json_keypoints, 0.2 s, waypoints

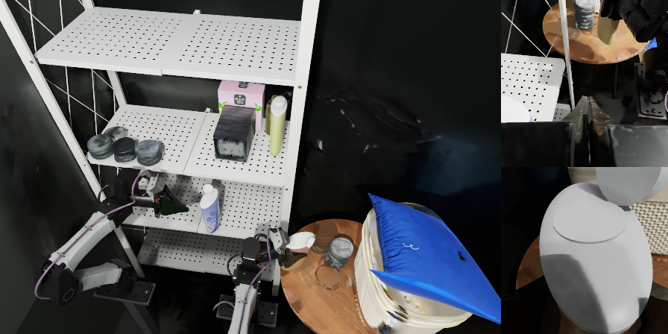R 159 -387 210, 40 -91 8, -91 -40 -6, 47. L 183 12 311, 12 -99 -9, -99 -12 1, 0. Camera -445 -310 1234, 67 11 -73, 16 -99 0
{"right": {"points": [111.2, -277.0, 200.3, 189.7, -373.1, 211.6, 128.3, -400.2, 207.5]}, "left": {"points": [167.9, 131.0, 321.2, 172.8, 11.1, 310.7, 192.6, 13.6, 310.6]}}

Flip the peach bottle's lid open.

{"right": {"points": [122.3, -305.3, 184.9, 173.9, -414.1, 191.1, 151.4, -422.1, 191.3]}}
